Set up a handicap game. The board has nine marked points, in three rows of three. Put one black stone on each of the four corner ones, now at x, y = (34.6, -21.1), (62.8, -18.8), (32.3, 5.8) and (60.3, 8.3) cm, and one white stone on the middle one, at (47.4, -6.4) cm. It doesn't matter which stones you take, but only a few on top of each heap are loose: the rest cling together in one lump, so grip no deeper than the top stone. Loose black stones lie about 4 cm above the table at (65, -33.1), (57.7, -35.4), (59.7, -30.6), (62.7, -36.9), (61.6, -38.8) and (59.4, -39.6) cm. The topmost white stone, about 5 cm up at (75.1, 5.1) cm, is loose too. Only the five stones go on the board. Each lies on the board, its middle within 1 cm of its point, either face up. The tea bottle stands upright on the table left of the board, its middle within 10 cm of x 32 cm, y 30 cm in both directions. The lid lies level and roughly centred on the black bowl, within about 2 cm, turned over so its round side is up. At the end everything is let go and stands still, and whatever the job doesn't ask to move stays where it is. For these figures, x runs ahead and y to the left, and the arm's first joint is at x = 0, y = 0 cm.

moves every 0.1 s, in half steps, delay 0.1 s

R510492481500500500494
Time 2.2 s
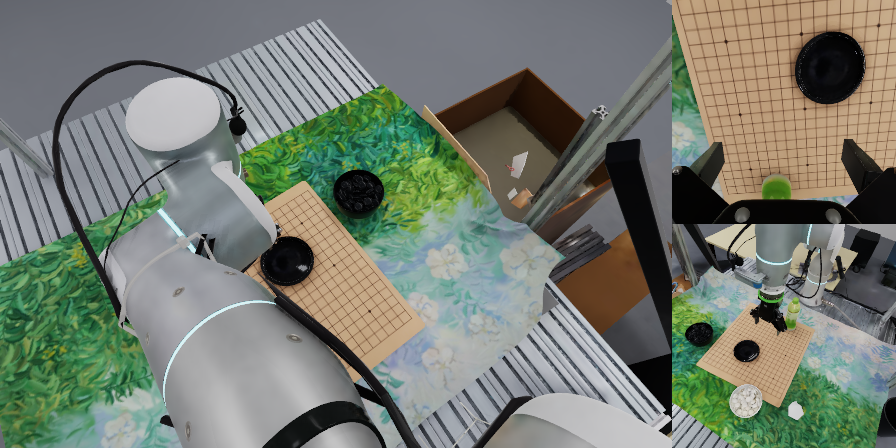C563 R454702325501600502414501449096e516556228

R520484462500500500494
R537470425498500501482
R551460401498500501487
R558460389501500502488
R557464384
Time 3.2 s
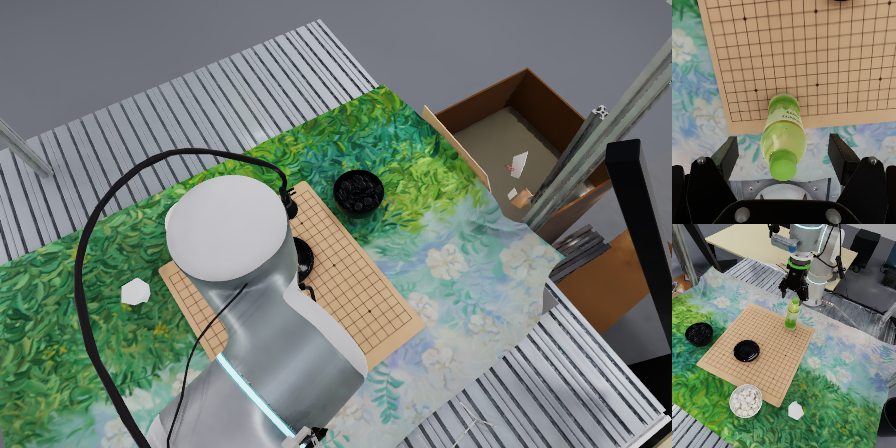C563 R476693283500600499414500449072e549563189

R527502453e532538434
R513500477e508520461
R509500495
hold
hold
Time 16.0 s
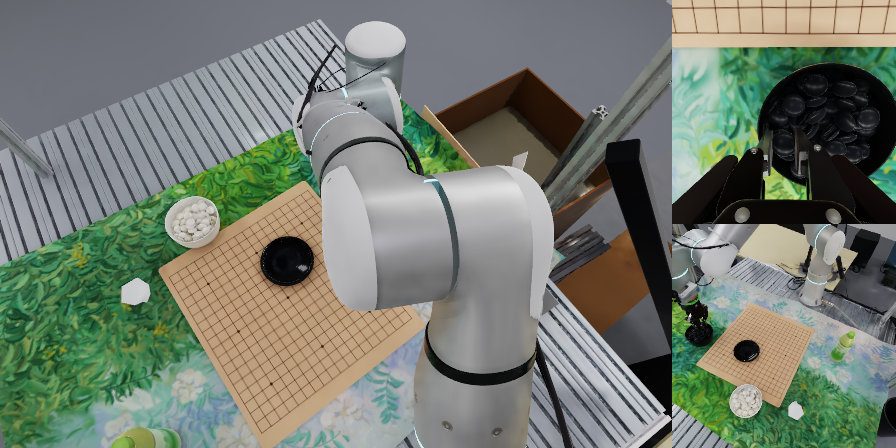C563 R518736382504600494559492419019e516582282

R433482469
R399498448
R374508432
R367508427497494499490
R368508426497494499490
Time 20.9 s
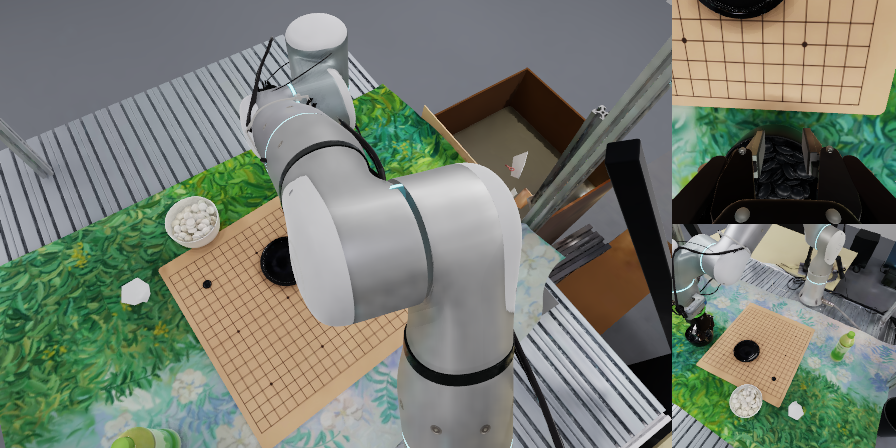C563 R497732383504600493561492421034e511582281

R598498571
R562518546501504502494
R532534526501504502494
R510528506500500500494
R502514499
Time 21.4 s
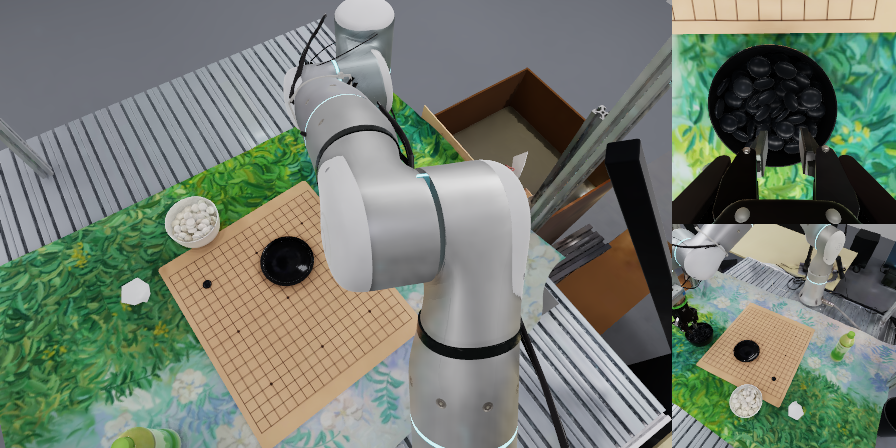C563 R513734395504600494559493419029e516588288

hold
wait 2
R499514498
R500530496
R500540491
R500542491
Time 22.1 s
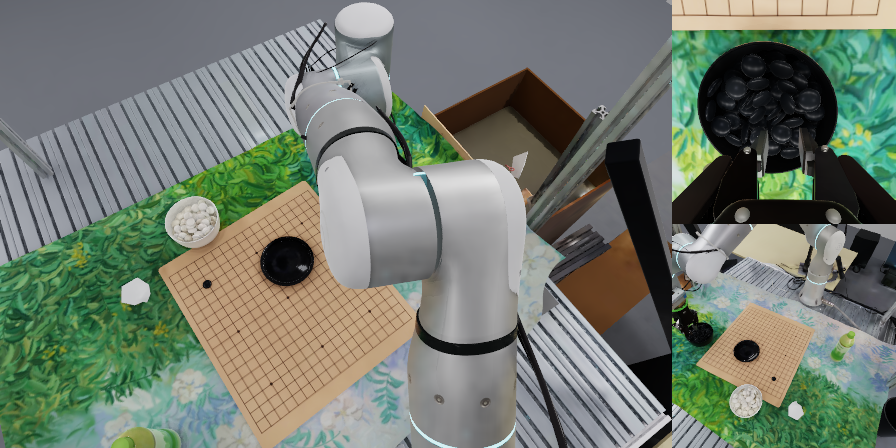C563 R513738395504600495559494420028e516590289

R500532496
R501524497
R499512498500500500494
R499504498500500500494
R499502498500500500471
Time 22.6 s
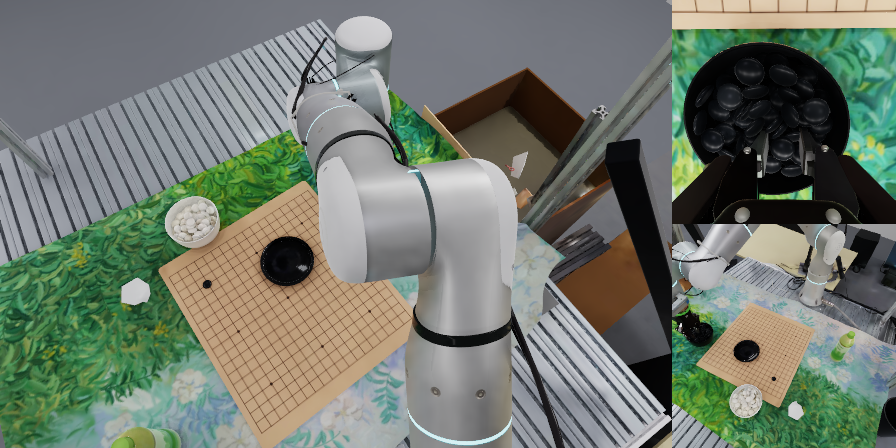C563 R513743395504600495559493420026e515592291

R500502500500500500476
R499500498499500498478
R499500498499500498481
R497500499500500500481
R500500500500500500481
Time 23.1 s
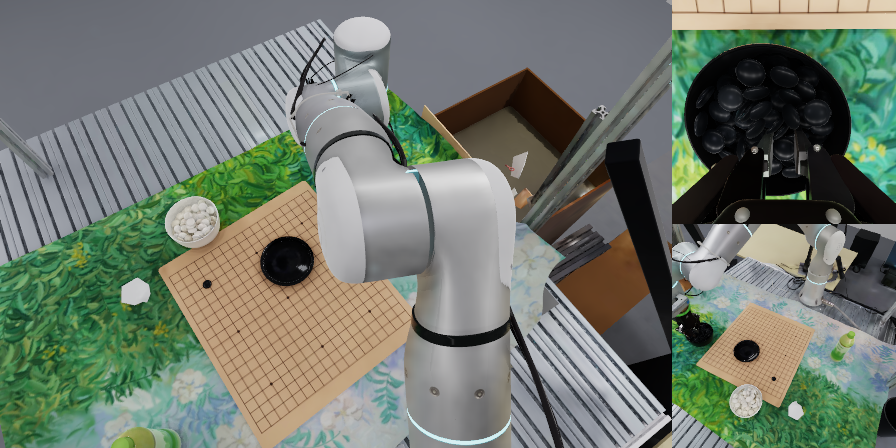C563 R513743395504600494559493420019e515592291

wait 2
R501498502
R501494502
R500490504
R500486504
R498476505
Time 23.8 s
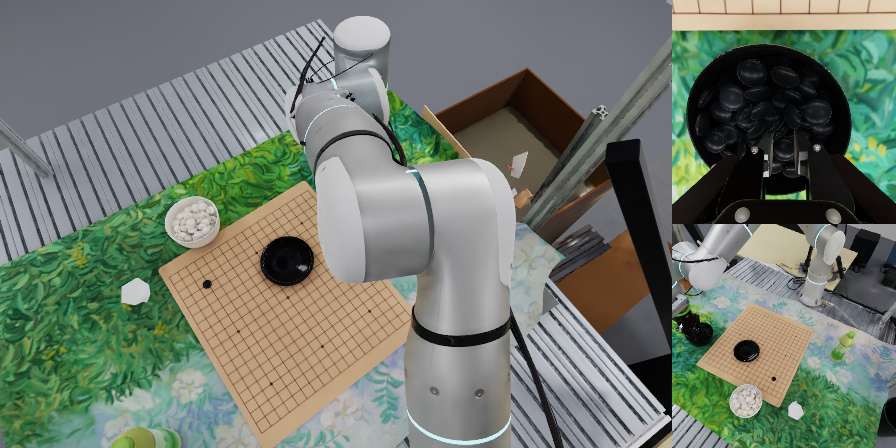C563 R513743394504600494559492420019e515592291

R498468505
R499458507
R498454505
R492458493
R488464482
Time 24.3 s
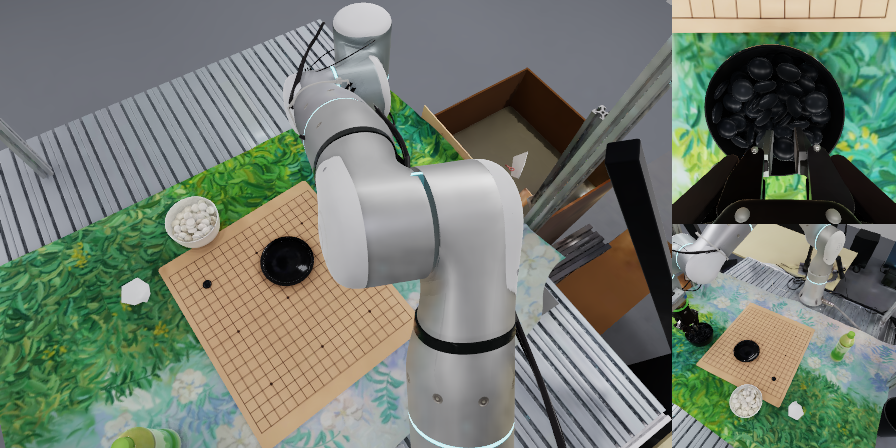C563 R514736394505600494559492420019e515589288

R471482438
R455496406498496501490
R443506371496494500490
R441508364497494499490
R441506359497492499490
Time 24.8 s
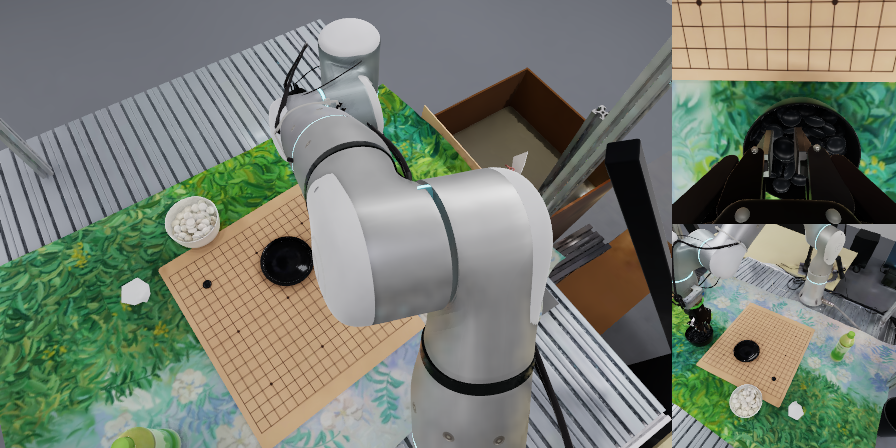C563 R506733378504600495559493420019e515578278

R442506356497492499490
R444506360497494499490
R444506360496494497490
R445506362496492497490
R443506363497490499490
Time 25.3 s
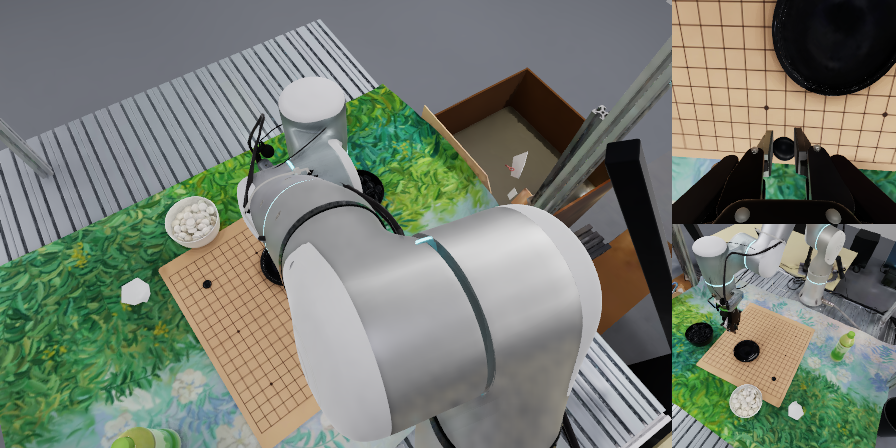C563 R492735347505600494561492421019e513567261

R445506362497492499490
R445506362497492499490
R443506363497492499490
R444506364497492499490
R446508363499490498490
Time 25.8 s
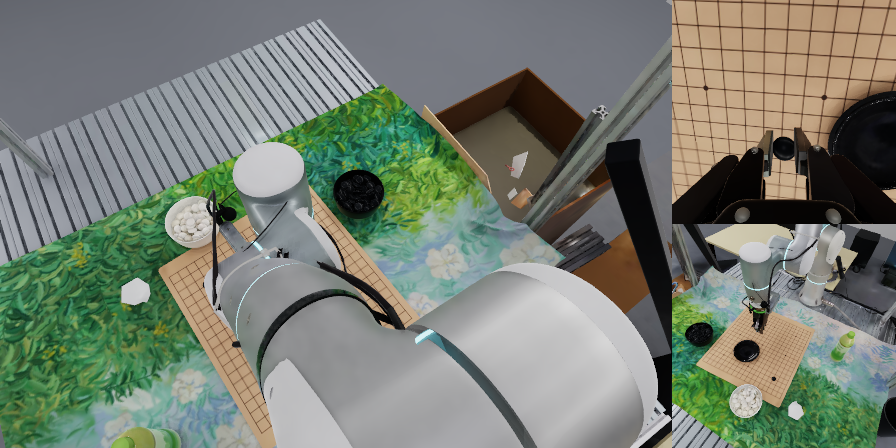C563 R479737316506600493563491423019e513560246

R447508365499490498490
R447508362497490499490
R445506366500490500490
R451520381500490500490
R458536391499488498490
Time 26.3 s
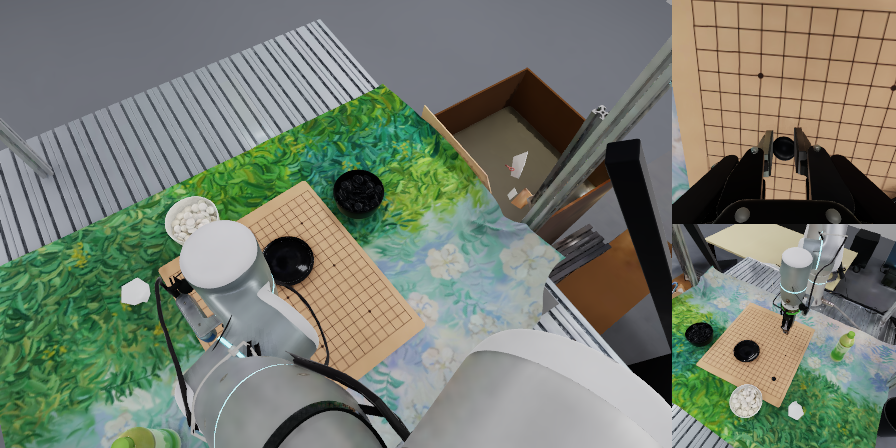C563 R465739286506600493565491425019e513557236

R480550426496492497490
R497558456496492497490
R509548479
R515536485
R511520492499500498515
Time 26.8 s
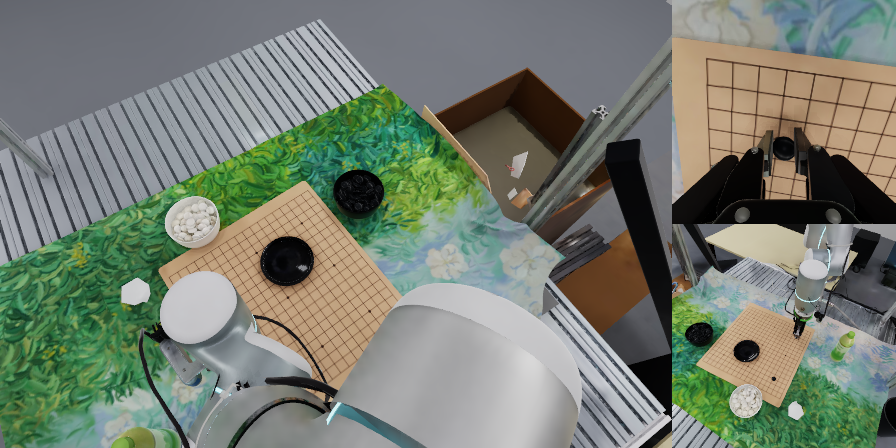C563 R460748275506600493568491428019e507559241

R506508494499500498515
R504504495499500498515
R502502499500500500510
hold
hold
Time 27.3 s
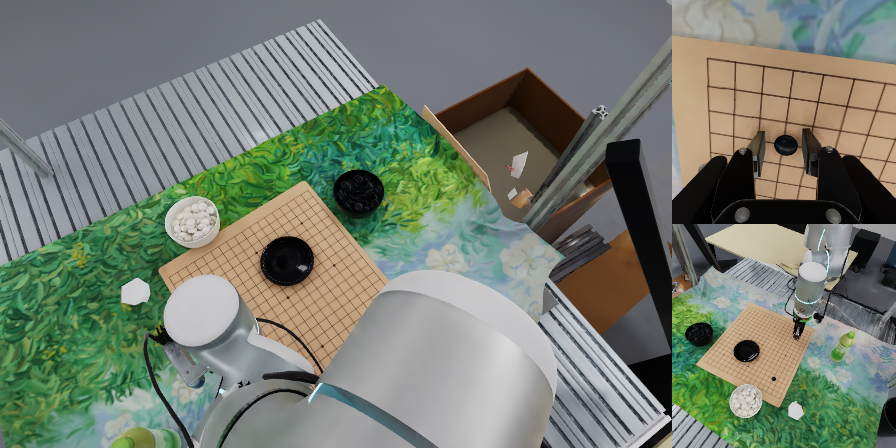C563 R461750274507599493568490427034e505560243

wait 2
R500478500
R500456500
R501440543
R508434580503498505500
R523452617505502504500
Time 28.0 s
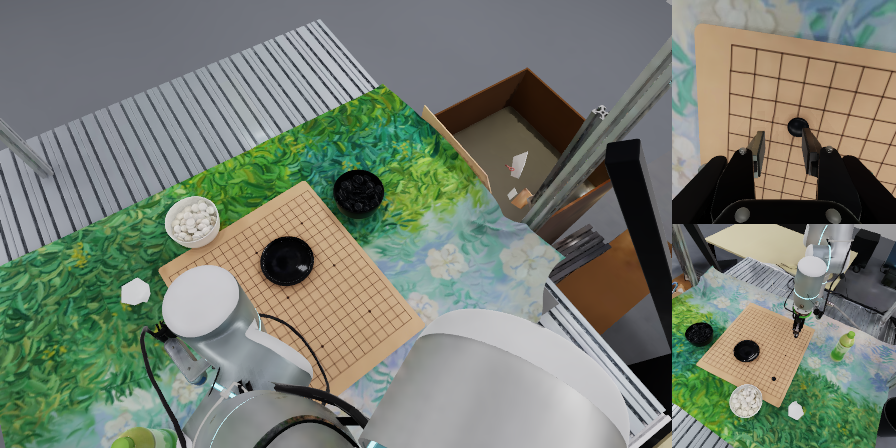C563 R465743276509599491570487430034e510558238

R533468639505504504500
R547482641502504504500
R553486642503504501500
R555486641
R552486640502504504500
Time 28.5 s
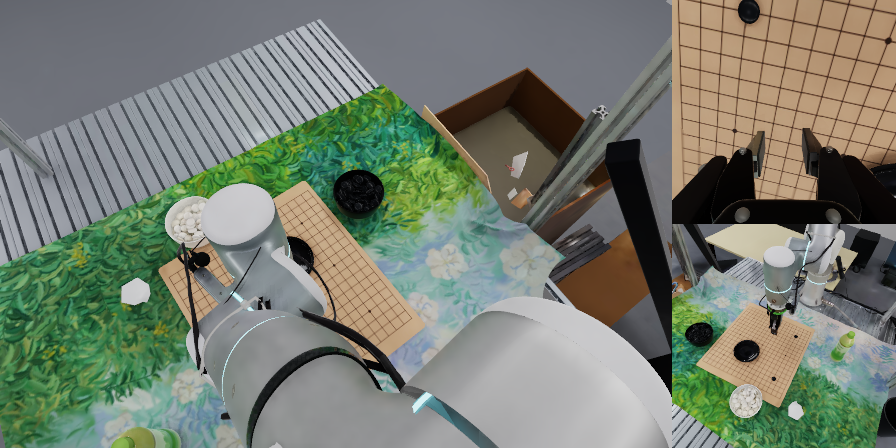C563 R475737306508599493573490433034e513559242

R553486642502502504500
R555486641
R555486641503504501500
R554486644504502503500
R556488643504502503500
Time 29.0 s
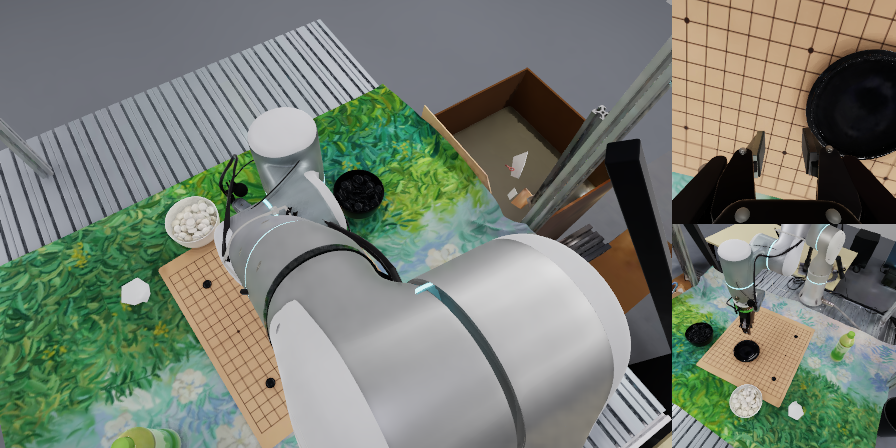C563 R487734337506600493575491435034e513564256

R557488642503502501500
R557486642
R554486644504500503500
R550490637
R547496623
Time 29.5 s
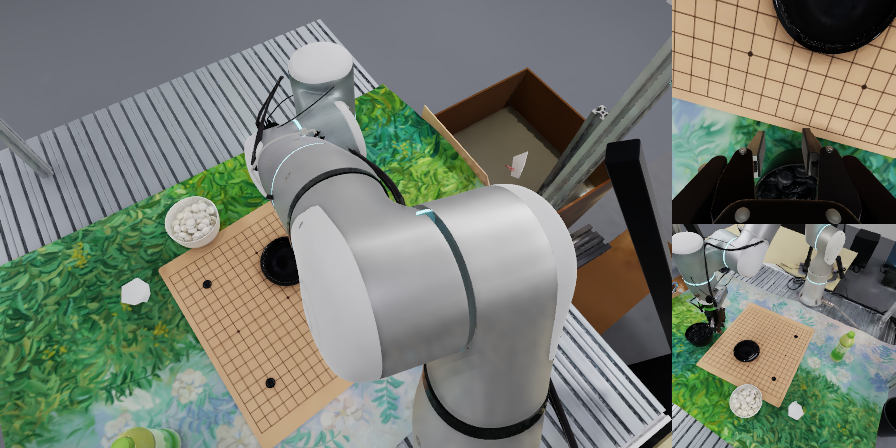C563 R500731368506600494577492437034e513573271

R530516579503502501495
R515532544503502501495
R507528512500500500495
R504512503
R503500505
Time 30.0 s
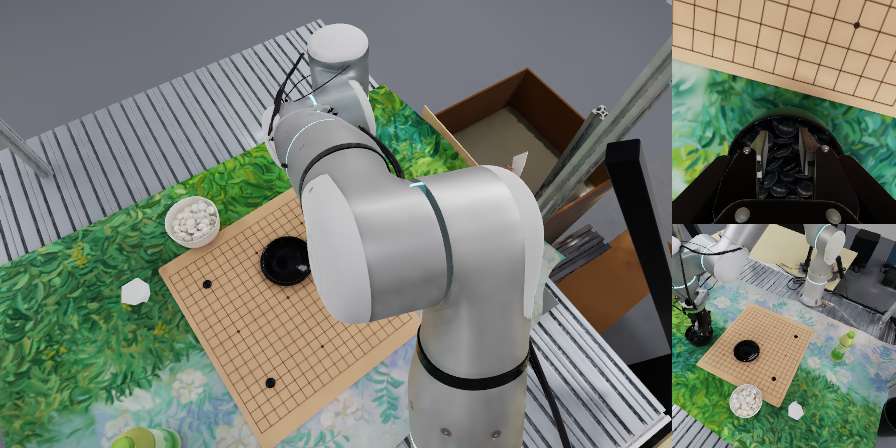C563 R505735381506600495577493436029e514580280

R503496505
R503496505
R503498505
R502498504
hold
hold
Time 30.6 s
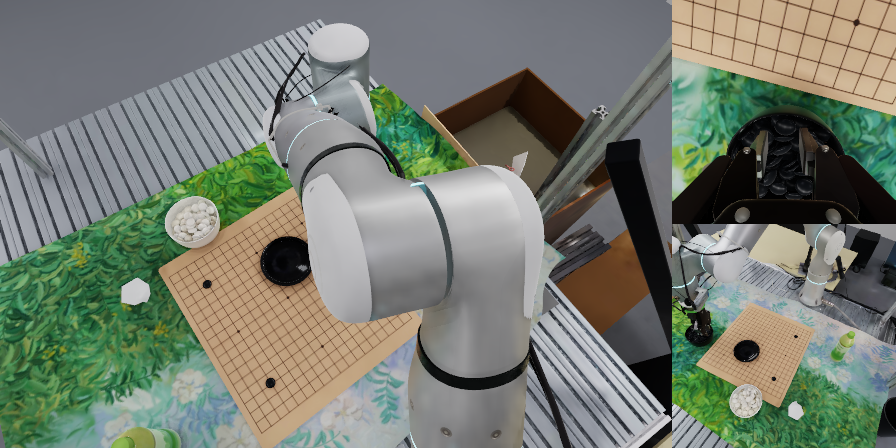C563 R505735381505600495577493436029e514581281

hold
R500514500
R502530499
R503540494
R505544488
R502536492
R501528493
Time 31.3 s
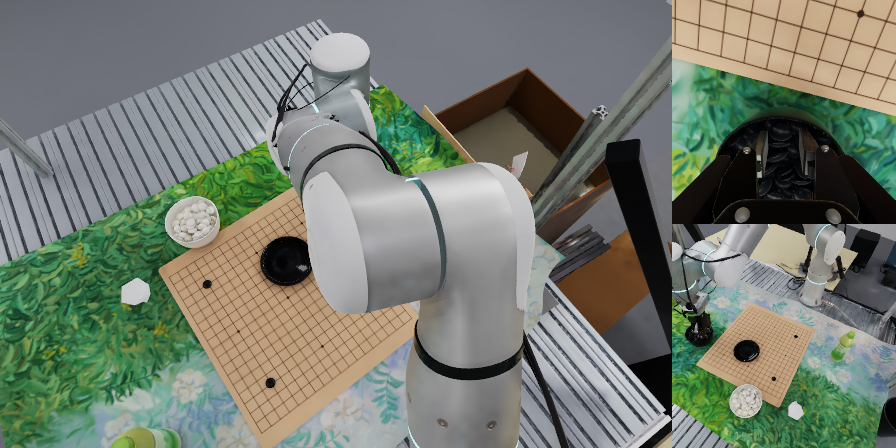C563 R505741382505600496577494436029e514583283

R501516493497500499493
R499508494498500501493
R498504496500500500471
R499504498500500500477
R498504496498500501478
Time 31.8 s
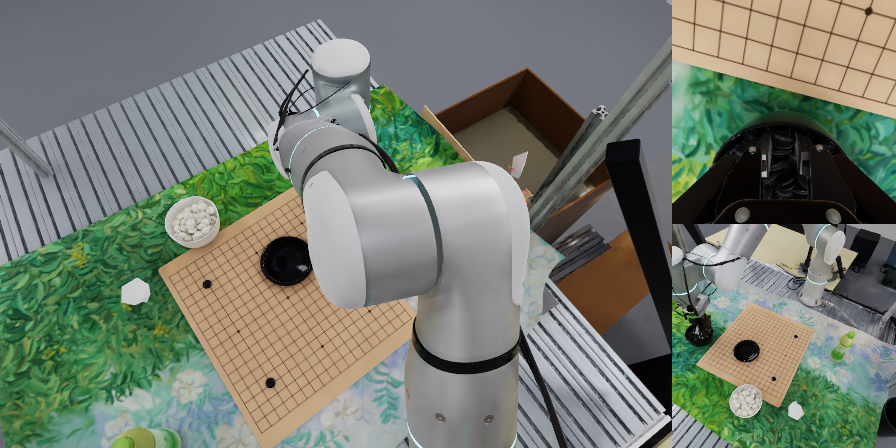C563 R505743382505600496577493436020e513584284

R499504494498500501481
R498504496500500500481
R498502496500500500481
R500502496
R500502496
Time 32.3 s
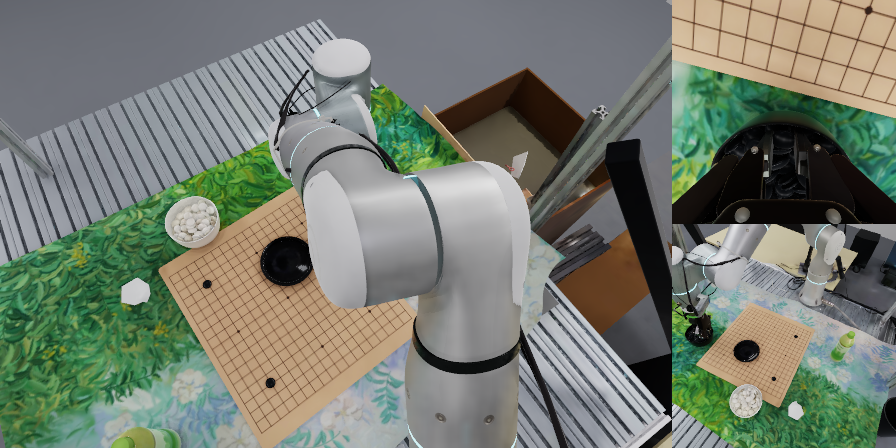C563 R506743382505600496577494436019e514584284

R500502496
R498502496
R498502496
R498502496
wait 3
R499498498
R499496498
R498490501
R497486504
R498476508
R498466513
R497454515
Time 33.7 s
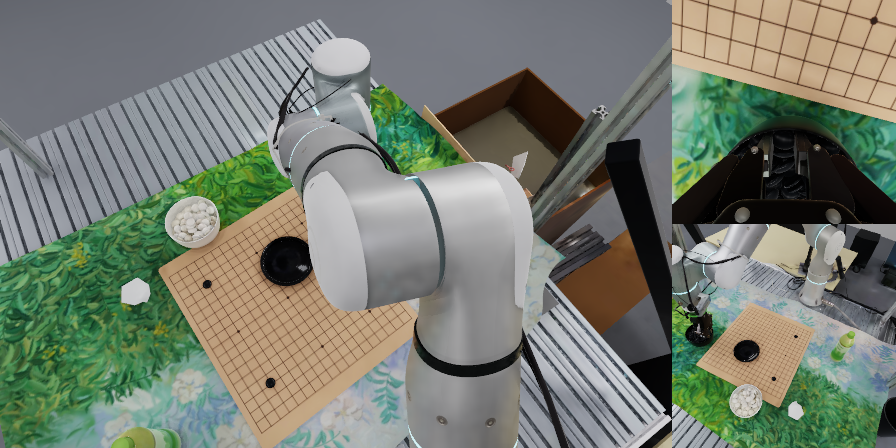C563 R506742380505600494577492436019e514583283

R498448517
R500452504503504501490
R504460491503508501490
R514480447504520500490
R523496405502530499490
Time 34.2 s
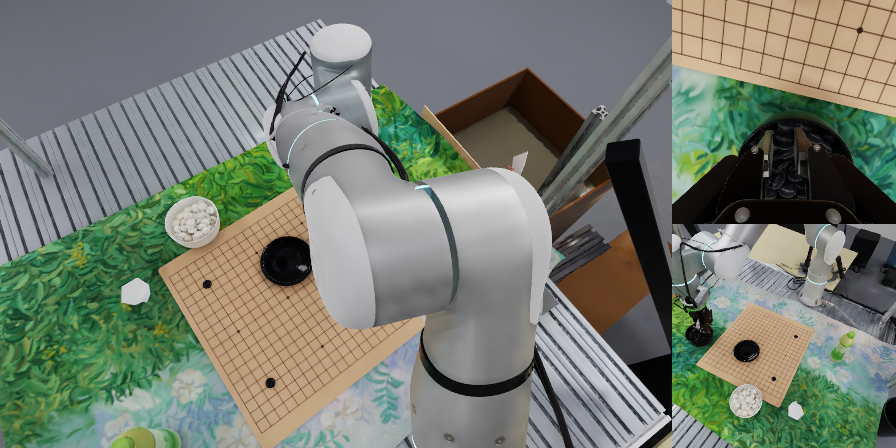C563 R505734377505600495573493432019e515578277

R534508370499532498490
R532508364500534500490
R533508356499534498490
R534508358499536498490
R530508360500534500490
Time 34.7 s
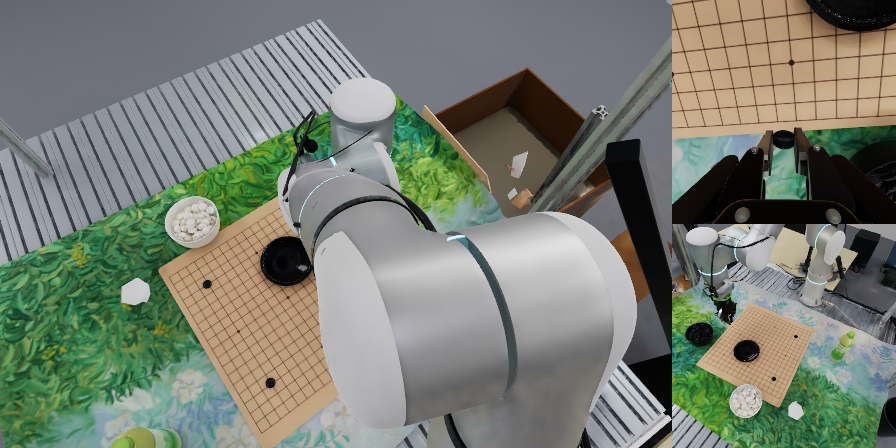C563 R511737347503600494547493412019e517567261

R533508361500534500490
R530520372499532498490
R528532384499528498490
R517546427500514500490
R512554464500504500490
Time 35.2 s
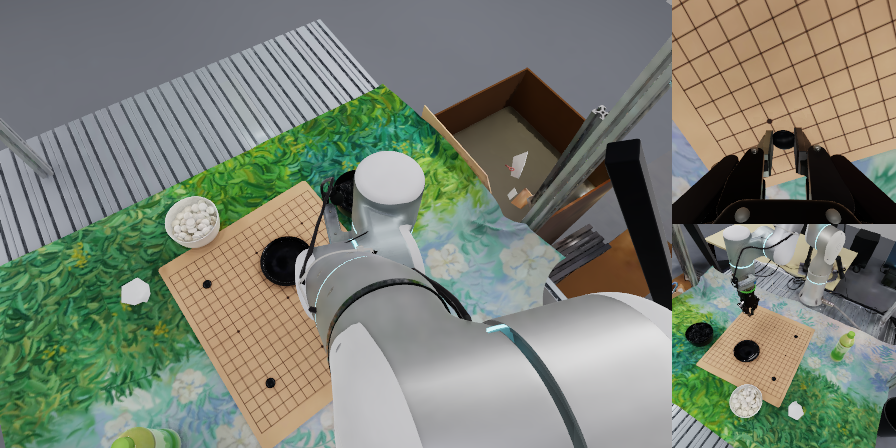C563 R517742318501600493520493402019e519561247

R504544491
R502534495
R500516504500500500515
R501504506500500500515
R501498511502500499515
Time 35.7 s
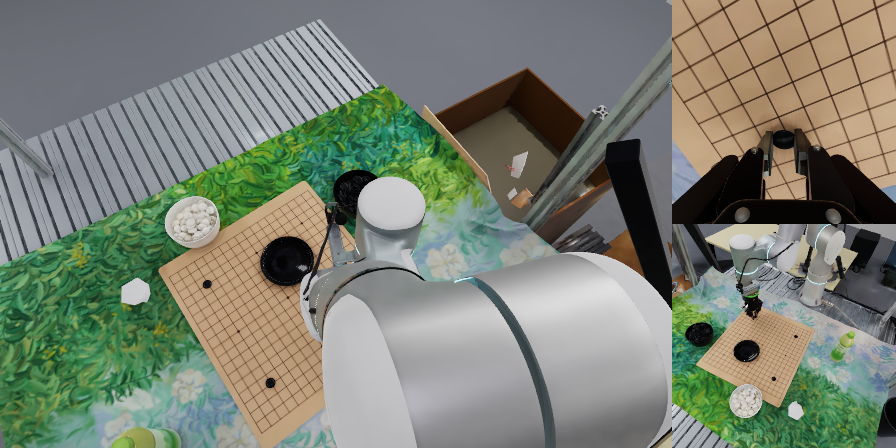C563 R518751314501600492519492402021e518563254

R501498511502500499510
R500498512
R499498510
R500496509
R499496507
R499498507
R498498505
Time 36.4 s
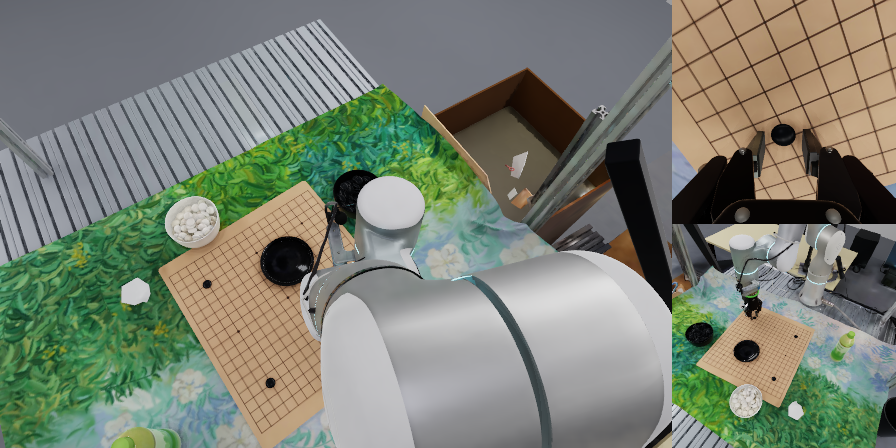C563 R518751314501600493519493402034e517563254

hold
hold
hold
R500480500
R500460500
R494442535501508502500
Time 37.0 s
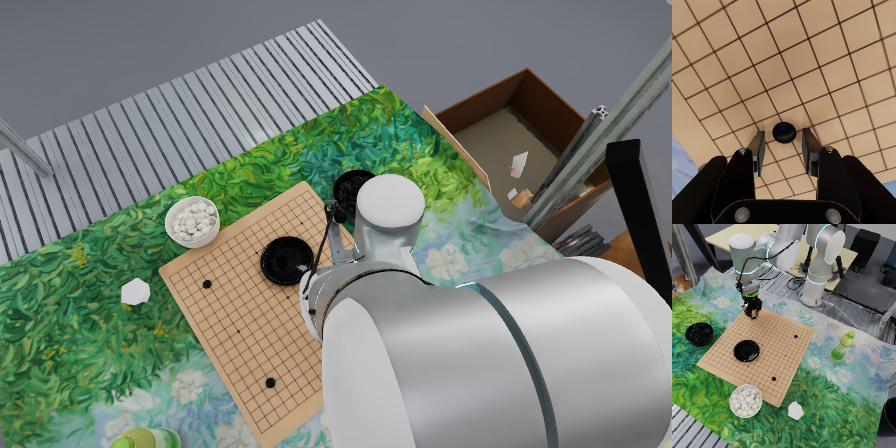C563 R518749314502600492519492402034e518562253

R487436569503516501500
R479448616505522502500
R477466636505526502500
R476478643503528501500
R476484639500528500500
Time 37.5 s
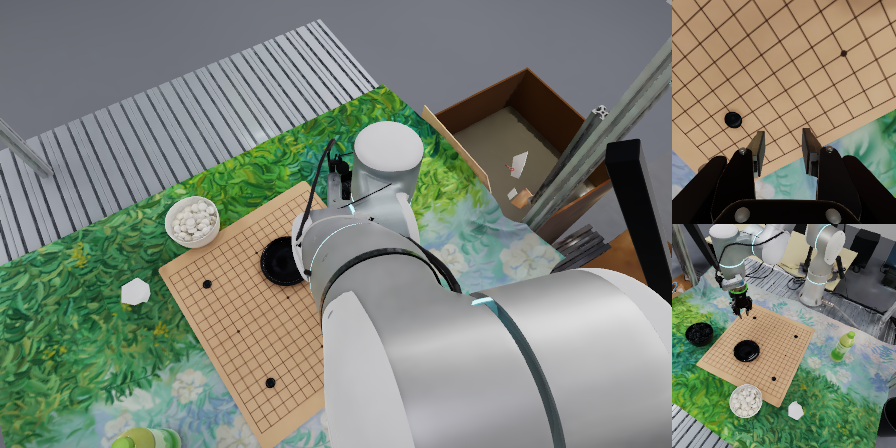C563 R515738333500600492501492400034e517563253

R477484641502528499500
R476484643503528501500
R477484641503528501500
R478484642502528499500
R477484641502528499500
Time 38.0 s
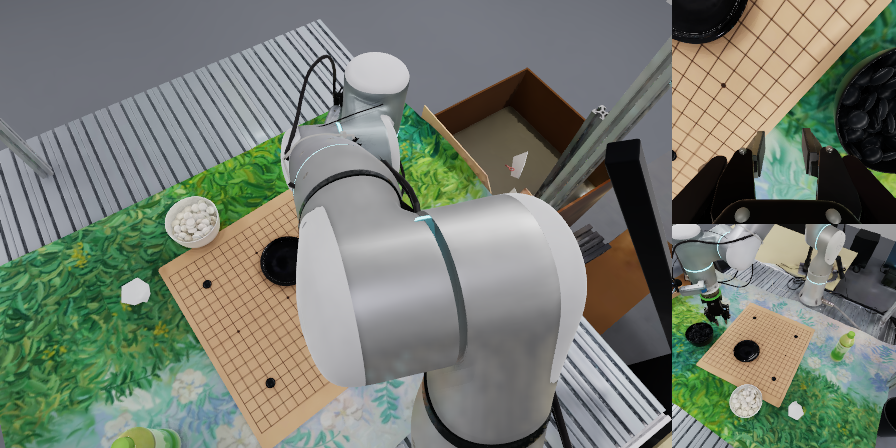C563 R509733364498600492474492404034e512572269

R476484643503526501500
R480492630503524501500
R482498617503522501500
R489518572502512499495
R496534539502504499495
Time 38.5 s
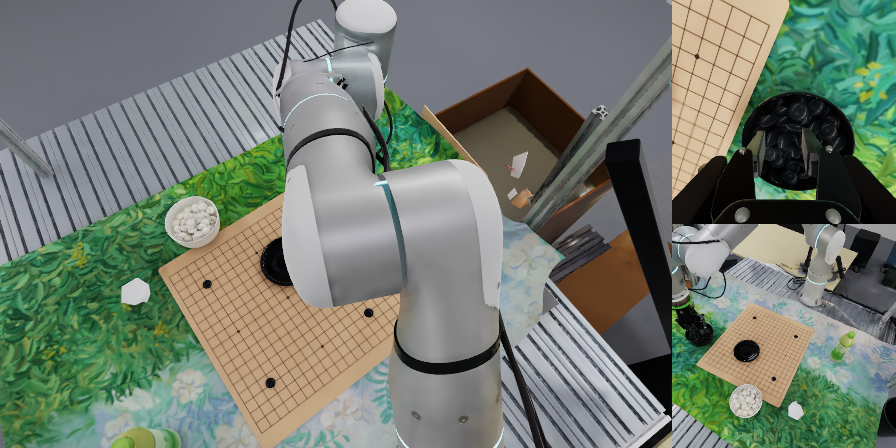C563 R504730392496600494453493412034e508585285

R499532507500502500495
R501518497
R500506496
R500504496
R500504496
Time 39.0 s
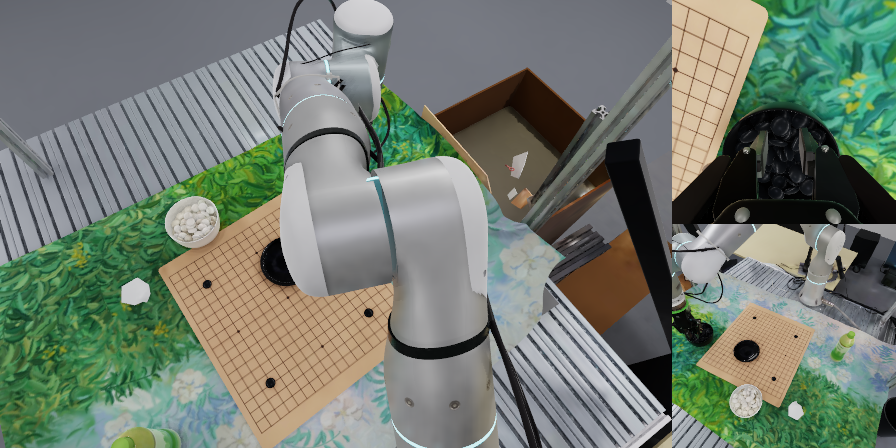C563 R504734395496600494452493413029e507589288

R500504496
R500504496
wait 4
R498514496500494500500
R498528492500490500500
R497538490497494499500
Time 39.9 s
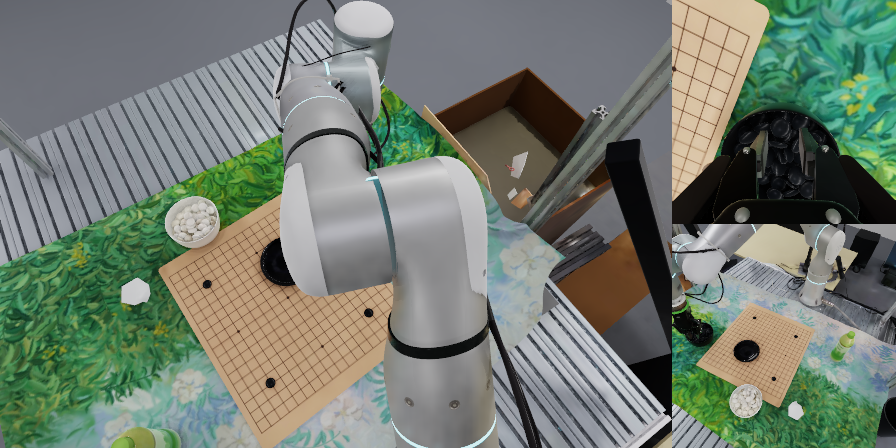C563 R504735395496600495454494412029e507589288

R498540492
R499530498
R496520502
R497510504501500502493
R496502502501500502493
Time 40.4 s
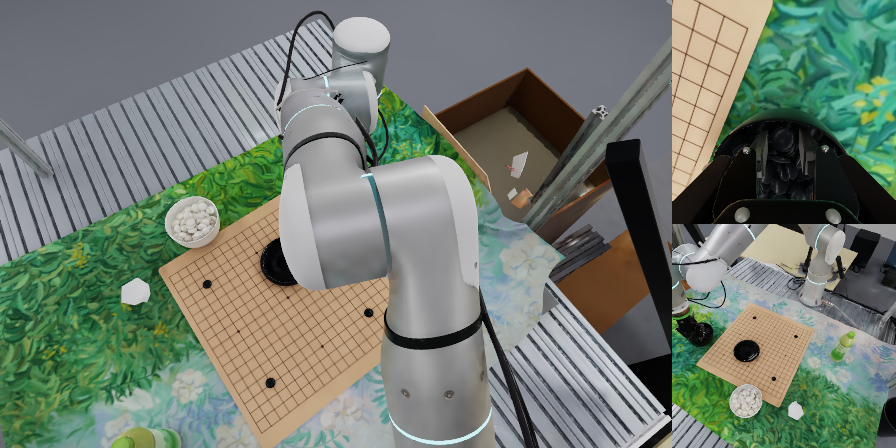C563 R504743394497600494455493411029e506592290

R498500501500498500471
R501500502500498500477
R501500502500500500478
R500498500500500500481
R500498500500500500481
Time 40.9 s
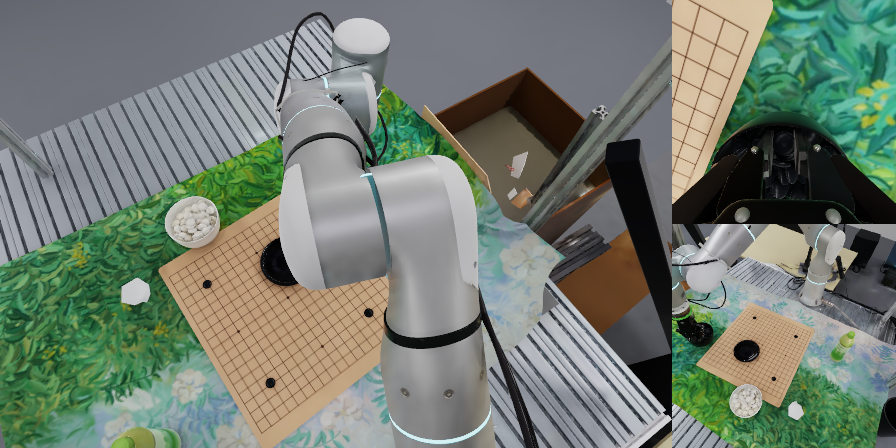C563 R503743394496600494455493411019e506592291

R501498502500500500481
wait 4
R500498500
R500494500
R499490503
R498484505
R499476507
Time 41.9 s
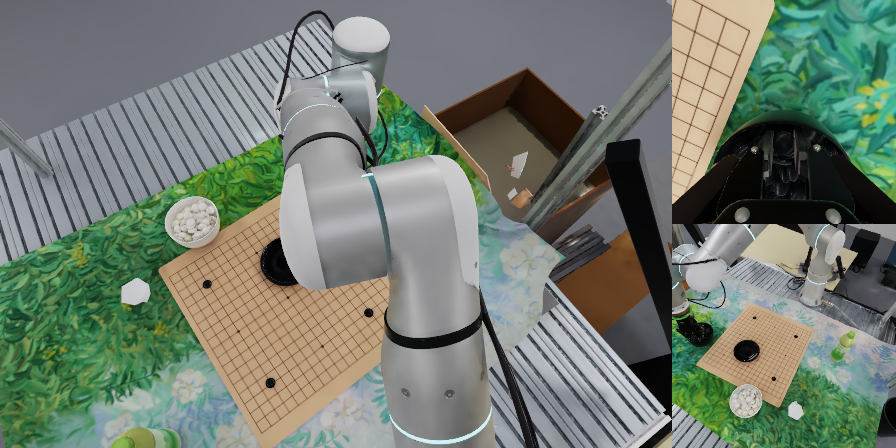C563 R503742394497600493455492411019e507592290

R498470505
R500462504
R499456503
R489460497502504499490
R480468488503508501490
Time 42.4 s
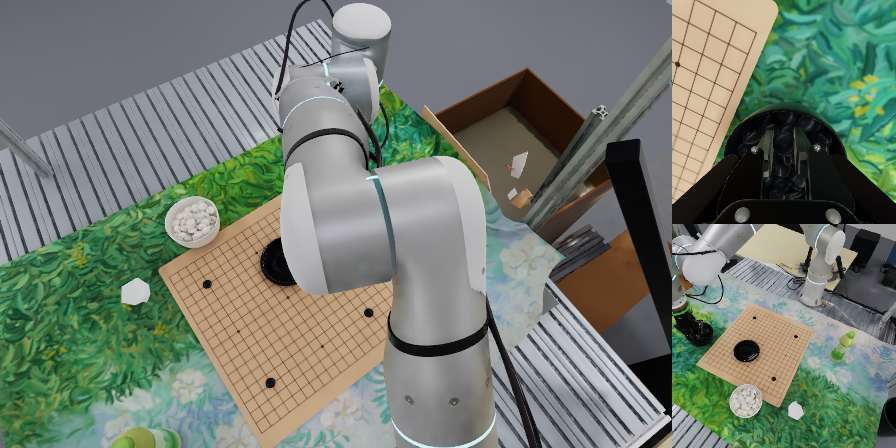C563 R503735394497600493454492411019e507589288

R447494458500518500490
R423516435498530501490
R402528412498530501490
R398530401497532499490
R411542408497526499490
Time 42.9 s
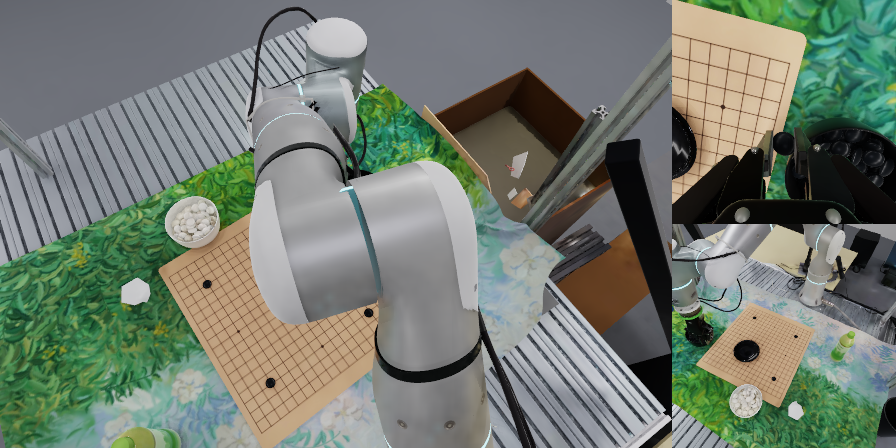C563 R488735384494600496433493426019e501583281

R424556421497520499490
R461562446496512497490
R487562468
R502548487
R506536490
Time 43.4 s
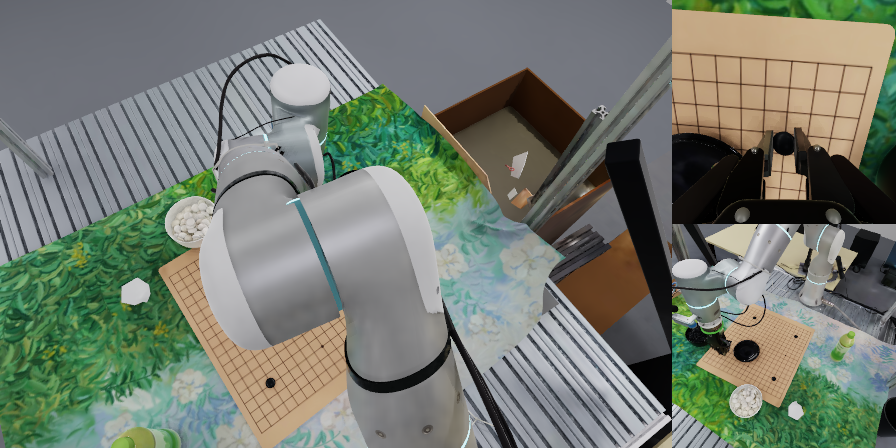C563 R475747373494600496424493436019e494582278

R502518495498500501515
R500508496500500500515
R502502499500502500515
R501502497500500500510
hold
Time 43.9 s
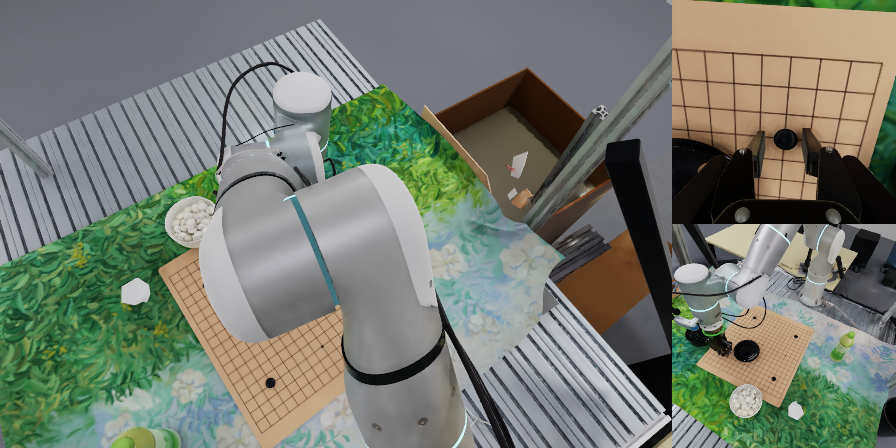C563 R476750372494600496424493436034e493583280

hold
hold
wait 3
R500478500
R500456500
R506440490493508516500
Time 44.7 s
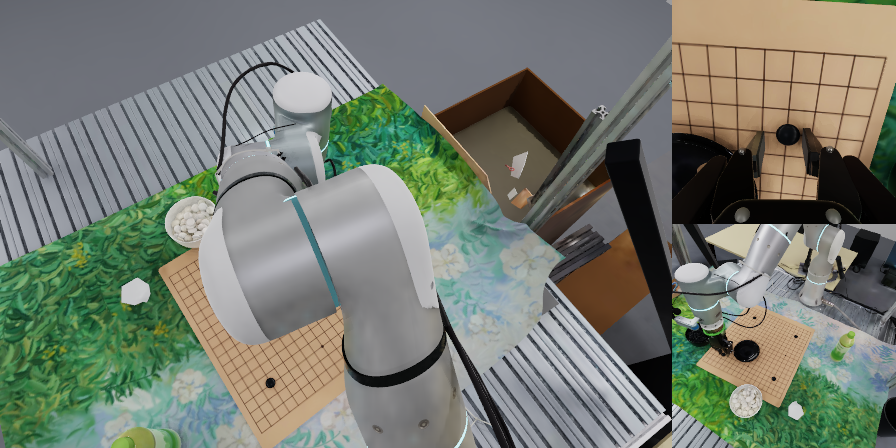C563 R476748371494600495424492436034e495583279

R511434478486516528500
R532448483483524536494
R535462485482526542494
R539474476478528544494
R544480476479528541500
